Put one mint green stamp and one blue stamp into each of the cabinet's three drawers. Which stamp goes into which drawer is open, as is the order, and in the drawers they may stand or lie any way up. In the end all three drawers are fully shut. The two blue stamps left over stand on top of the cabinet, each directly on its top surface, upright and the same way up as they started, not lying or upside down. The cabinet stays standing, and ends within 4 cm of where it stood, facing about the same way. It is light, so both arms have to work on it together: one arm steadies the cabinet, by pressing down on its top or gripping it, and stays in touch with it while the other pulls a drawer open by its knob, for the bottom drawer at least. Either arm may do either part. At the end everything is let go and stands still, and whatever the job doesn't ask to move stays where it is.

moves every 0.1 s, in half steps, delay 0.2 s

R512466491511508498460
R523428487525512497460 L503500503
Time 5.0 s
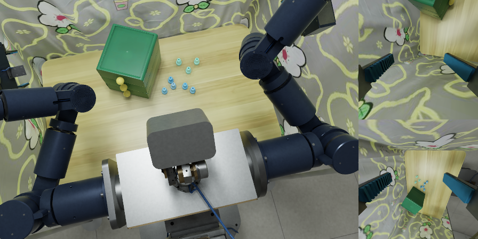C575 R579680374492596527524528407091e546654326 L381694339490583555517556419091e432679311

R529416480530514496463 L503500503
R528420476529516498481
R527424471529516498493
R526422467529516498500
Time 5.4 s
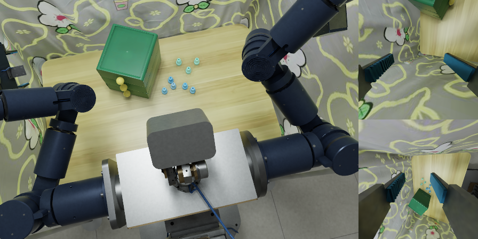C575 R584667370496591542516542410043e546649323 L381694339490583555517556419091e432679311

R515454481516508500500
R503486497
R499498504
R499498504
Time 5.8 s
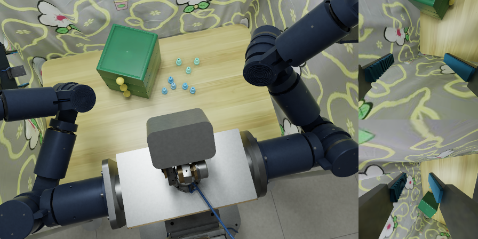C575 R588655365502583555508555417039e546644318 L381694339490583555517556419091e432679311

hold
R498498502
hold
R503486497504500499500e501496496
R513456480515506497500e501486486
R523418454531514497500e500474471
R533384425544520496500e502462455
R540366394554526496500e505454444
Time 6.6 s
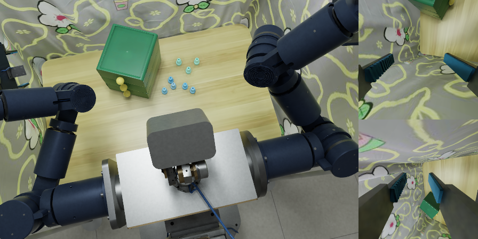C575 R590649362504579562506561421039e546642315 L381694339490583555517556419091e432679311

R545366365562530498500e506454436
R548372332569536501500e509454426
R547392310570538506500e510456420
R544422297570538508500e512460419
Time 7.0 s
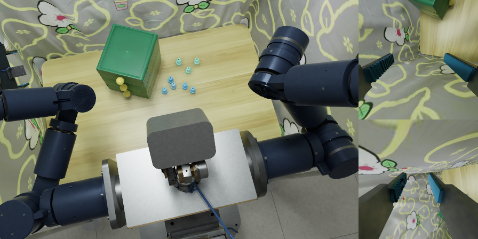C575 R599621338521547586495588453039e547633304 L381694339490583555517556419091e432679311

R540454296567538511500e514468419
R532482306562536514500e513474423
R522504329556532515500e513482431
R515518360546526513500e511488443
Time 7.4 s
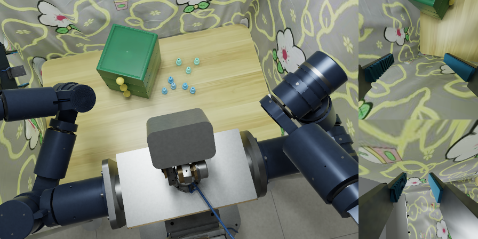C575 R608607296545503589482598505039e550626287 L381694339490583555517556419091e432679311

R511522398534518512500e508492457
R505516442521510507500e506496475
R501506478508504502500e502498492
R499500496
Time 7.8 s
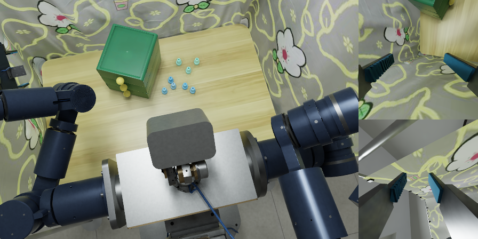C575 R611610270560483578478590537039e552623276 L381694339490583555517556419091e432679311

hold
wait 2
R509506488507502506500e501500496
R537528453525508524500e507496479
R569564413549514546500e516494456
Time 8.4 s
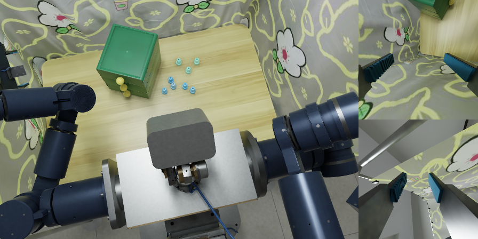C575 R611610268561482577477589540039e552623274 L381694339490583555517556419091e432679311

R590612383569518567500e523494433
R598670375585518585500e529500416
R588728391595516597500e532508403
R563776430599514604500e536518393
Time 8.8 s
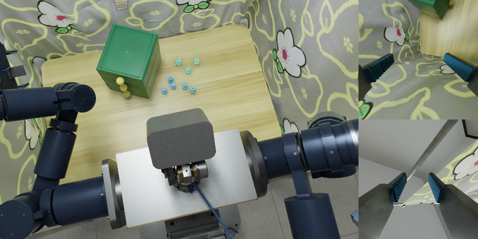C575 R627628248577481561454550573039e556623264 L381694339490583555517556419091e432679311

R528804484598508610500e539530392
R486804542592500609500e537542391
R448774593583496603500e535552399
R422728626573490594500e532556411
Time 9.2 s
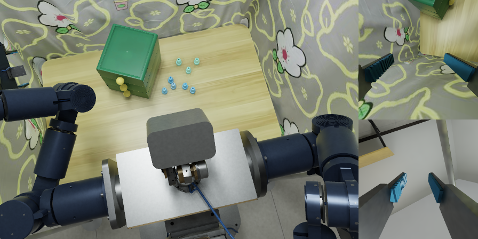C575 R637687238586510550461452578039e563627243 L381694339490583555517556419091e432679311

R409676637560486581500e530558423
R413618624544486561500e523552442
R426576600533486546500e516542456
R459538556519492525500e509526477
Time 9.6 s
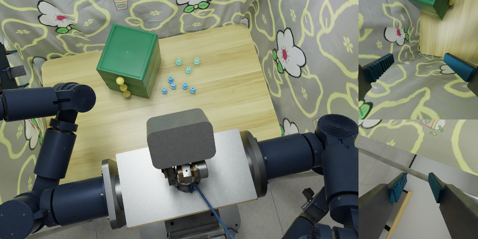C575 R622732262567533566506409540039e570638225 L381694339490583555517556419091e432679311

R483514521506496508500e504510491
R497502503
hold
hold
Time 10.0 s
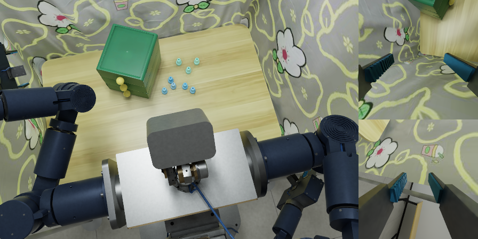C575 R614739273558535574520406529039e571643220 L381694339490583555517556419091e432679311

hold
R498504502500500502500e500498500
R491516504500502508500e501504496
R484532507503502515500e503514488
R473548510505502522500e506526481
R462562516506502526500e508536475
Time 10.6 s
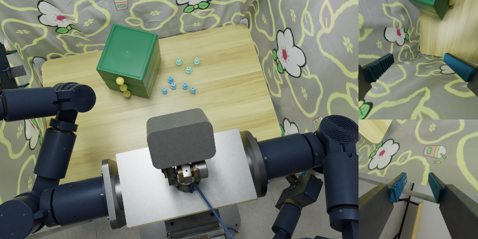C575 R613742274556537574524407529039e572644219 L381694339490583555517556419091e432679311

R452574524507502532500e509546471
R438584531508502539500e511552468
R426588539507502543500e511560468
R409592547506500546500e511570468
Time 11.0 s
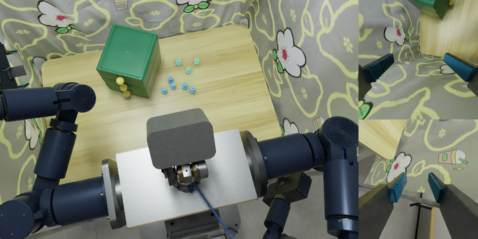C575 R604756278549545575544413524039e573653214 L381694339490583555517556419091e432679311

R395590556507496549500e511580470
R381586563507494551500e510590474
R370580569505492550500e509596479
R358572575505490552500e507604485
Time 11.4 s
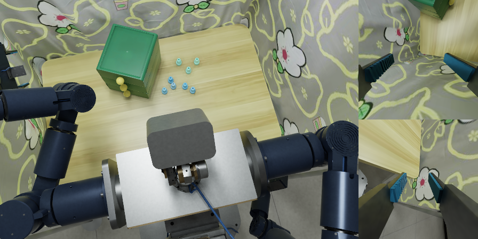C575 R584776288530556577572433520038e576668207 L381694339490583555517556419091e432679311

R351560577503486552500e506608493
R345548578500482547500e503612503
R344538575499480543500e501616513
R346526572497480540500e499618522
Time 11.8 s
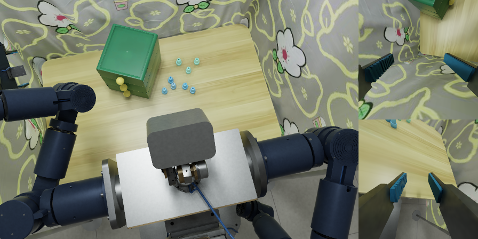C575 R553791303500561580590465526038e577690205 L381694339490583555517556419091e432679311

R351516569496478536500e499616533
R358508564495476532500e496612544
R370504559494476525500e492608554
R383498554493478521500e490602561
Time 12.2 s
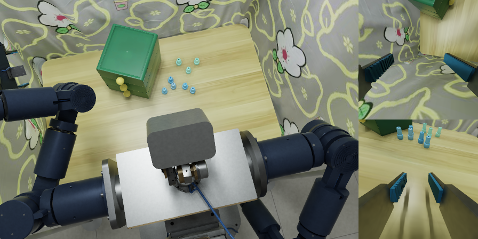C575 R521797318471559575591492542038e577714210 L381694339490583555517556419091e432679311

R402498554494478509500e492596570
R416496553493480505500e489588577
R433494551494484501500e488576579
R447494552495488497500e487568583
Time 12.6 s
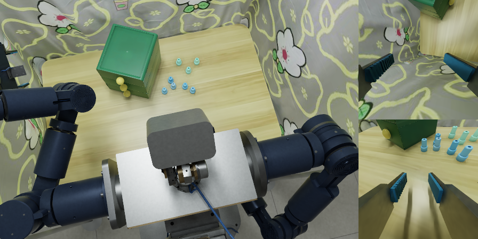C575 R497797329452559565583508555038e575735224 L381694339490583555517556419091e432679311

R461492553495490493500e487558585
R474490553496492491500e487550585
R484488554498496491500e487542583
R492488554498500489500e486532579
